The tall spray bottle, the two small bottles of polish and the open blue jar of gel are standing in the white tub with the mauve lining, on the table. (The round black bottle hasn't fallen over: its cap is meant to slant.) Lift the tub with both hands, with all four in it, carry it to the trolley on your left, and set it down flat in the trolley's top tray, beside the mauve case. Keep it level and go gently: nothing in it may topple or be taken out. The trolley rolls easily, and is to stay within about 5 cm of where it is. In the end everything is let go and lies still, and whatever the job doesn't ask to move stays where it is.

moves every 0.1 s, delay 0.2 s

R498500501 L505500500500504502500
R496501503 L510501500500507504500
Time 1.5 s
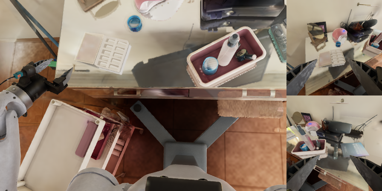C575 R600663300472559576594502533082e605627175 L402661311536557574591498458083e386637188

R490502506500499500494 L521502500500512507493
R486503509500498500494 L531502499501516510493
R484505510500498500491 L537502499501519511491
R484506509501499500494 L538503499500519510494
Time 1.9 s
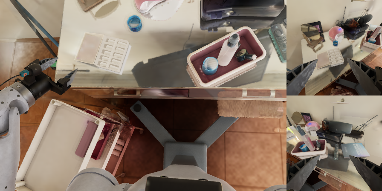C575 R597663302472559576594501534079e606627175 L408662311540560569584505447078e384634190

R484507509501499500492 L537503500500518510492e492493524
R484508508500498500494 L537504499500518510494e492494526
R485509509500498500492 L538503499501518510492
R485510509501498500494 L538503499501519510494
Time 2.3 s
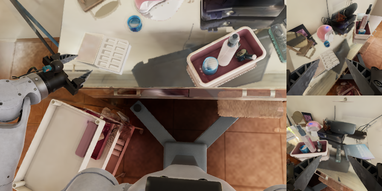C575 R591667305471559576594501535067e608627179 L424663311548568556564517425067e380629200

R485510509501498500492 L538504498500519510491
R486511508500499501494 L537506498500518510494
R487511509500499501492 L537507498500519510492
R487511509500498500494 L537507497500519511494
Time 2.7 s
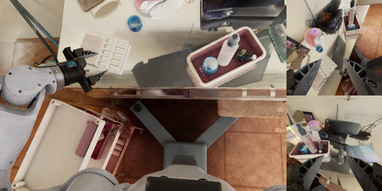C575 R587670308470558576593501536058e609627182 L437664311550573546543524413057e377624210

R488510510500498500492 L536507498500518511491
R489511510500499500494 L536508498500518510494
R490511511500499500492 L535509498500519510492
R489511511500498500494 L535509498500518511494
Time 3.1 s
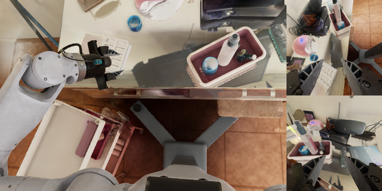C575 R581675313469558576593501537046e612626188 L453667311549582531512529405046e378615228

R490511511501498500492 L535509498500518511491
R490511511500499500494 L534509498500518511494
R491512511500499500494 L534510499500518510495
R490510512 L534510499500518510500
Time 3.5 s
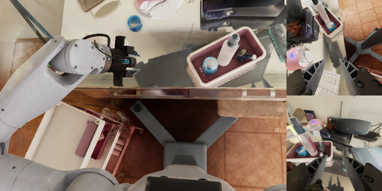C575 R578680317468557575592501539036e614624194 L467670311542589519483529406035e384607246

R491511512 L534511499501518511500
R491511513500498499500 L534511499501519511500
R491511513 L534511498500519510500
R491511512 L534512500500518510500
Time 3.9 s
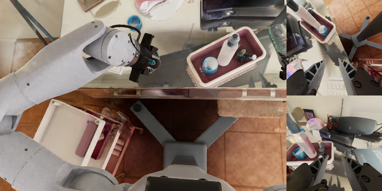C575 R575683321467556576592501540033e616623201 L479674311533594511459525413033e395601261

R491512512 L533514500501518510500
R492512512500498500500 L533515499501518510500
R492512512 L531517499500517510500e552490522
R493511511 L527517500500515510500e549492517
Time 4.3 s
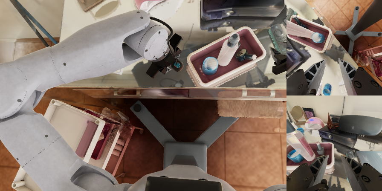C575 R571687327466556576591500541033e617620210 L493680312520598503432517429033e414596276

R494508508 L517512501501510507500
R495507506 L513511501501509505500
R496506505500499500500 L510513500500508505500
R497506505 L509512499500507505500
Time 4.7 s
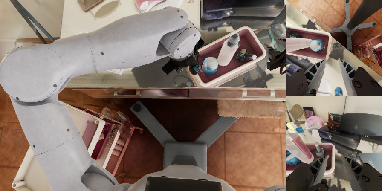C575 R569690331465556575591500542033e617619217 L502685312510599501419509442033e429594282

R498505504 L507510500500506504500e521496502
R497504503 L506508500500505503500e518494501
R498504502 L504505502500504503500
R499503501 L503503501
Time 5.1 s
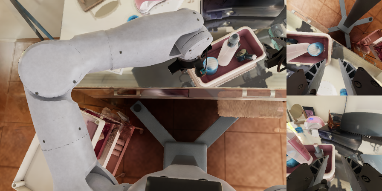C575 R568692333465556575591500542033e617618221 L505689312505600500414504450033e436594284

R499503501 L502504500500502501500
R499502501 L501505500500503502500
R499503501 L501506500500504502500e511496499
R499503502500499500500 L501506500500504502500e512495499
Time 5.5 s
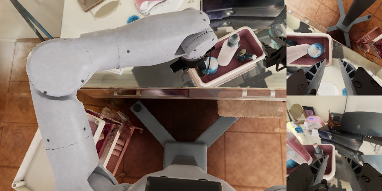C575 R567692333465556575591500542033e617618222 L506690313503600500412503452033e440594284

R499503502 L500504501501503503500
R499502500
hold
hold
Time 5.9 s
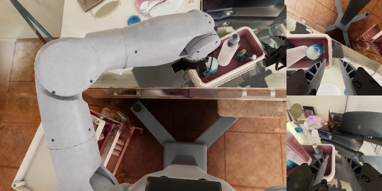C575 R567693334464556575590500543033e616618223 L506693312500600500410500457033e443593284

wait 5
Le508489496
Le517478491
L499499502e522473487
L499499502e525474485
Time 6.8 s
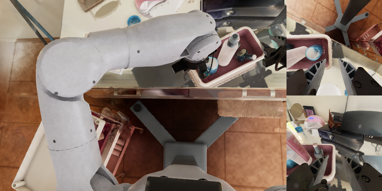C575 R567693334464556575590500543033e616618223 L507693312500600500410500457033e447590283

L499499502e528474483
L499499503e531473480
L499498504e530476480
L499498504
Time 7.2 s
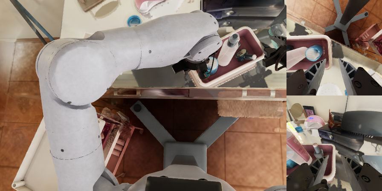C575 R567693334464556575590500543033e616618223 L507693312499600499409499458033e454582279

L499498503
hold
hold
hold
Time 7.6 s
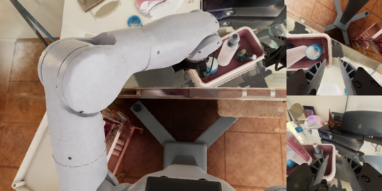C575 R567693334464556575590500543033e616618223 L506692313499600501410500457033e459579276

hold
hold
hold
hold
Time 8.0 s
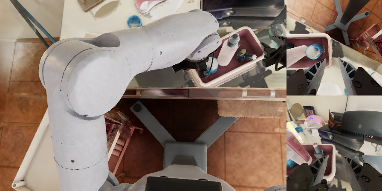C575 R567693334464556575590500543033e616618223 L506692313499600500410500457033e460578275

hold
R499503503500500500495 L503504501
R497505506500500500495 L506508501
R496511509 L508515502
R495515511 L508520503
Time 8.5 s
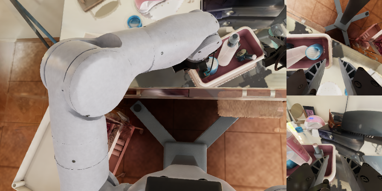C575 R566694335464556575590500543028e616618226 L507694313499600500410500457033e461579276

R495519510 L506523502
R495518508499501499500 L504522502500501500500
R497513504 L502514502
R497510503 L501512501
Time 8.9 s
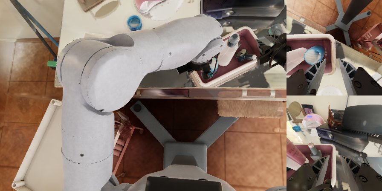C575 R565699338464555575590500543028e615618232 L510701313500600500410500457033e464584278

R499511504 L501512502
R499511504 L500513501e497512507
R500509503 L500510502e495511507
R500505502 L502505500
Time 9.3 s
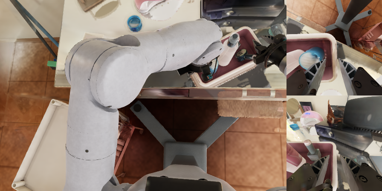C575 R563704340465556575591500542028e613619236 L510707314499600501409499458033e465588280

R500504501 L501504501
R500505502 L501505501
R501505502 L501505501
R499503500500500500488 L500503502500500500483
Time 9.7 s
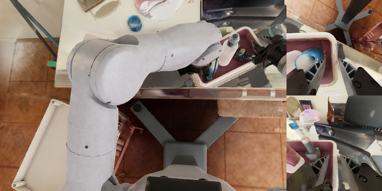C575 R563706340465556575591500543028e612619238 L510709313500600500409500458033e465590281

R497501499500500500488 L500502502500500500483
R497501500500500500494 L500501501500500500491
R498500500500500500491 L500500501500500500490
R498500500500500500491 L500500501500500500491
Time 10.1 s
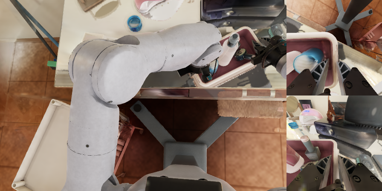C575 R563706340465556575590500543017e612620239 L510709314500600500409500458017e465591281

R499500500500500500489 L500501501501500500489e495503503
R501500501500501500494 L500501501501500500494e495504503
hold
hold
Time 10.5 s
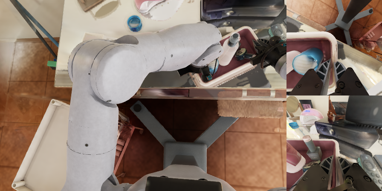C575 R562707340465556575590500543005e612620239 L510709314500600501409500458005e464591282

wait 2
R500498500 L500498499
R500496500 L500496499
R500490500 L499491499
R500484501 L500485500
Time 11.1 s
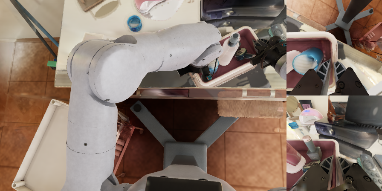C575 R562707340465556575591501542005e612619238 L510709314500600500409500458005e463591282

R498476504 L498478503
R497471504 L497474503
R490467505 L491470503
R484465505 L485468504
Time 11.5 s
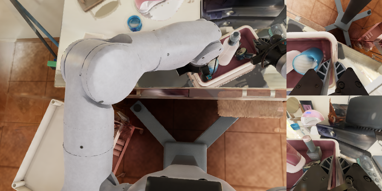C575 R561701339465558574591501542005e613618236 L509703313499600500409499458005e460587280

R473466506502499500496 L475469504500499499496
R466469506 L467472504
R463475506502498500496 L464478503501498500496
R463481505502497500496 L466483501
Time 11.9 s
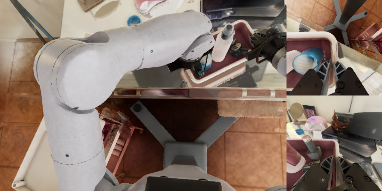C575 R551690339465557574591501542005e613616235 L499692313500600499409499458005e453579277

R467485505502498500496 L469487500501498500496
R466487504502497500496 L469489499501498499496
R464489503501497500496 L467491498500497499496
R465491502501497500496 L468492497
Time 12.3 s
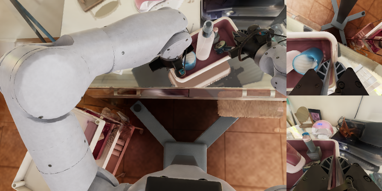C575 R537684340463557574589501545005e611615242 L486687313500600500411500455005e442573272

R465491502501496499496 L469493496501497500496
R463492501501496500496 L468493494501496500496
R464493501501496500496 L469494494501496500496
R464494500501496500496 L469495493501496500496
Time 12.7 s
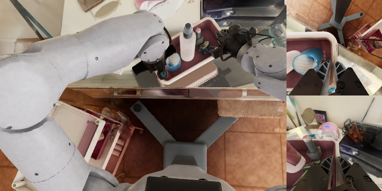C575 R523682339460557572587501549005e606614250 L473685310500600500413500451005e433570268

R463494500501496500496 L468495492500496500496
R464495499501496500496 L469495492500496500496
R464495499502495500496 L470496491501495500496
R463495498502494500496 L470496489501495500496
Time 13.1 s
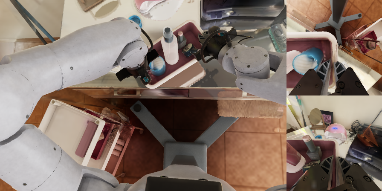C575 R511681338456557570585501553005e601613257 L462684306500600499415499447005e425567262

R463495498501495500496 L470497489501495500496
R463496497501495500496 L471497488501495500496
R463496496501494500496 L471497487500494499496
R464496496501494500496 L472497487500494499496
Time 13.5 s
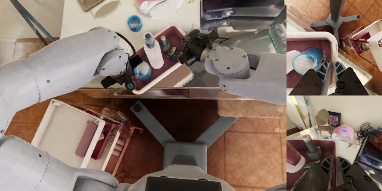C575 R495681336451557566581500559005e594614266 L449683300499600500419499441005e416566254

R464496496501494500496 L472498486501494500496
R463497494501494500496 L471498485501494500496
R464498494501495500496 L472498485501494500496
R464498493501494500496 L473498484501494500496
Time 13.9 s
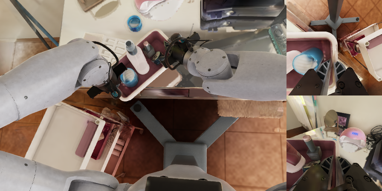C575 R482680333446557563576500565005e587615271 L439683294500600499424499435005e409565246

R464498492500494500496 L473498483501494500496
R465498492500494500496 L474499484501494500496
R465498491501494500496 L475499483501494500496
R464499490501494500496 L474499482501494500496
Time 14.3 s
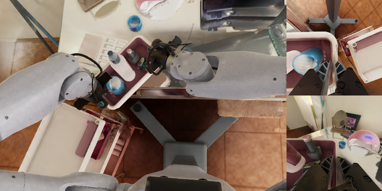C575 R468680329441557558570500571005e578616277 L428683287500600500430499429005e403565236

R465499490501494500496 L475499482500494500496
R466499489501495500496 L475499482500494500496
R465498488501495501496 L475499481501494500496
R465498487501494501496 L476498480501494500496
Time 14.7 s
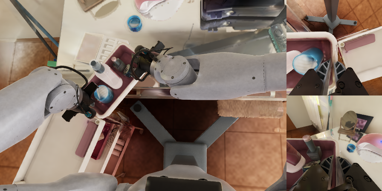C575 R454681324437557553564500577005e568617281 L418683278500600499436499423005e401564226

R466498486500494500496 L476498480501495500496
R466499485500494500496 L476499479501495500496
R467499485501495500496 L476499479501494500496
R468499484501495500496 L477499479501494500496
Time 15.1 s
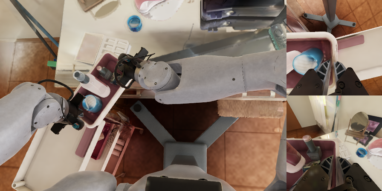C575 R439681317432556547557501582005e558619283 L407683268500600499442500418005e403562216

R468499483501495500496 L477499478501495500496
R469500484500495500496 L477499479501495501496
R469500483500496500496 L477499478500495501496
R469500481501496500496 L477499477500495500496
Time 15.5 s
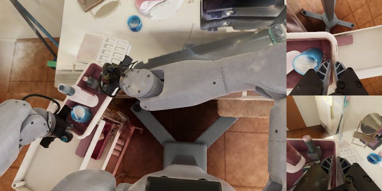C575 R427681309429556542551500586005e548621284 L398684258500600500448500414005e407560208

R470499481501496500496 L478500478501496500496
R471499481501496500496 L478500478501496500496
R470499479501496500496 L477499477501496500496
R472499480500497500496 L478499477501496500496
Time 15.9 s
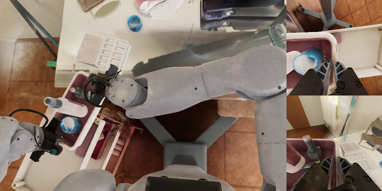C575 R415681301427556538546500589005e538623284 L390684248500600499453499412005e410559203

R473499479500497500496 L478499477501496500496
R472499477501497501496 L477499476501496500496
R474500478 L478499477501497501496
R475500477500498500496 L477499477501497501496
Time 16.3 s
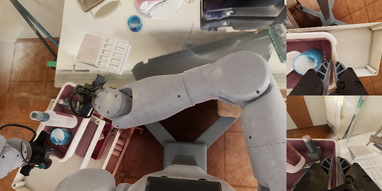C575 R406681292425556535543500590005e529625282 L383684239500600499457500410005e411559198

R475499477 L478499476
R479499481e482513492 L481499481
R483499483501499500496e486515492 L484499484500498500496
R486500485 L486499486
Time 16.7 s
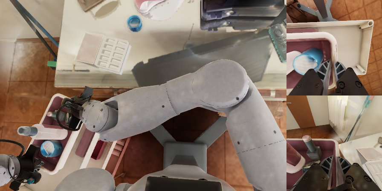C575 R396681282424556533540500592005e519627279 L374684228500600500459500409005e412560194

R488500487 L488499488
R491499492 L491500493
R493499493 L493500494
R494499494e496511496 L494499495
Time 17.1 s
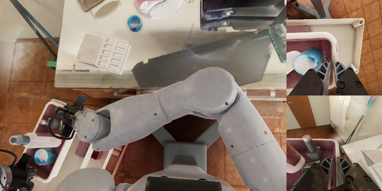C575 R391681276424556533540500592005e515631276 L370684222500600499460499408005e412561191

R494500495e498513496 L494499496
R495500496 L495499497
R496499497 L496500498
R497499498 L497500499
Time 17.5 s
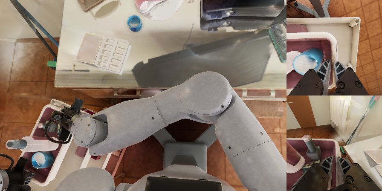C575 R389681274424556533540500592005e513634274 L368684220500600499460499408005e412562190

R497499498e500509497 L497500499
R497499497e500511497 L497499498
R497500497 L497499498e501498504
L498500500e501497504
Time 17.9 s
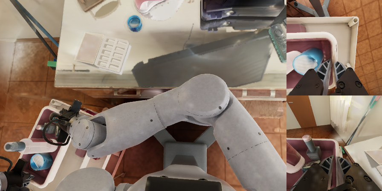C575 R388681272424556533540500592005e512636273 L367684218500600499460499408005e412562190

hold
L499500502
L499499502
L499499502
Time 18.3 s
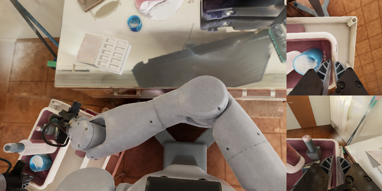C575 R388681272424556533540500592005e512637273 L366684218500600499460499408005e412562191

hold
R500503500 L499503501
R500507500 L499507501
R500518499 L499517500
R499524499 L499523500
R500518499e502517494 L501517499
R500515499e503519494 L501514499
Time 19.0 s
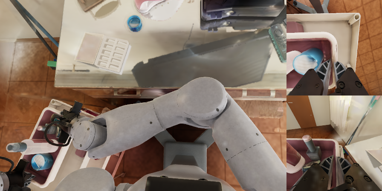C575 R387687272424556533540500592005e512640272 L366690218500600500460500408005e409564191

R501517499 L500515500
R501517499 L501515500
R501513499 L500512500
R501511499 L500510500
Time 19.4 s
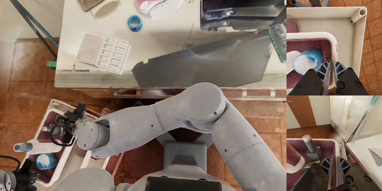C575 R387692272424556533540499592005e512645270 L366696218500600500460500408005e404567192

R500509500e503514495 L500508500
R500507500e503515494 L500506500
R501507499 L500505499
R501506499 L500505500
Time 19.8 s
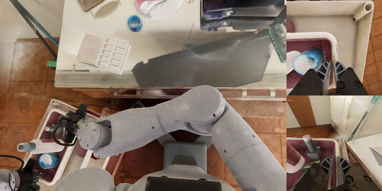C575 R387695272424556534540499592005e512647269 L366699218500600500460500408005e402569192

R500505500 L500503501
R500504500 L500503500
R501504500e503511495 L500504500
R501505500e504513494 L500504500
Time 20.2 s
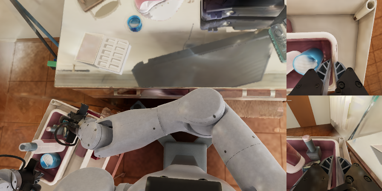C575 R387697272424556533540500592005e512650267 L366700218500600500460500408005e401570192

R501505499 L500503500
R500503499
R501502500
R501503500
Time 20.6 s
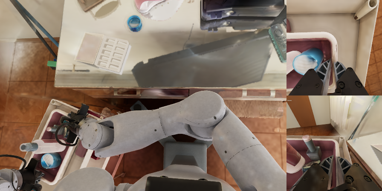C575 R387698272424556534540499592005e513653266 L366701218500600500460500408005e400571192

R501502499
R501502499
R501502500
R501502500
R501502499
R501502499
R501502500
R501502500
R501502499
R501502499
R501502500500499500514 L500499500500500500521
R501501500500499500513 L500499500500500500521
R501499502500500500514 L500499500500500500515
R500496503500500500506 L500498500
R500493503e502505498 L500495500
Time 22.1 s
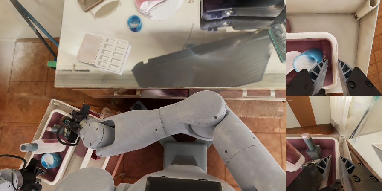C575 R388699272424556533539500592019e514653266 L366701218500600500460500408024e400570192

R499489502e503506497 L500492500
R500482499 L500484499
R502475500 L499477499
R505468500 L498471498
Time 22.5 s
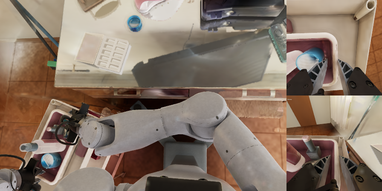C575 R388697272424557533539500592022e514654266 L366699218500600500460500408024e402569192

R508465500 L498468497
R513465498 L496467495
R517467497 L495467495
R514477498e512503503 L495476495e518487505
